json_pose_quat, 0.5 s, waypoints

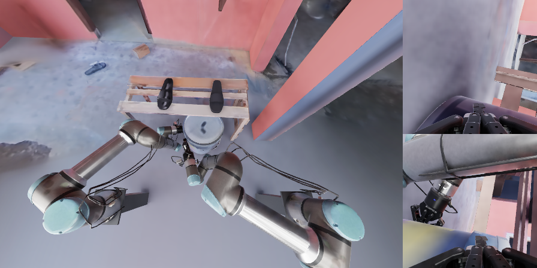R 417 133 294, 94 26 -20, 16 20 97, 1. L 623 106 57, 29 -86 -43, 34 -33 88, 0. Camera 104 4 1178, 38 1 -92, 1 -100 -1
{"right": {"position": [0.417, 0.133, 0.294], "rotation": [0.417, 0.422, 0.651, 0.473], "gripper": 0.001}, "left": {"position": [0.623, 0.106, 0.057], "rotation": [0.534, 0.814, 0.228, 0.026], "gripper": 0.000}}

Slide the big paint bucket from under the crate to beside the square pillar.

{"right": {"position": [0.410, 0.121, 0.302], "rotation": [0.409, 0.411, 0.656, 0.484], "gripper": 0.000}, "left": {"position": [0.609, 0.103, 0.058], "rotation": [0.537, 0.807, 0.244, 0.035]}}
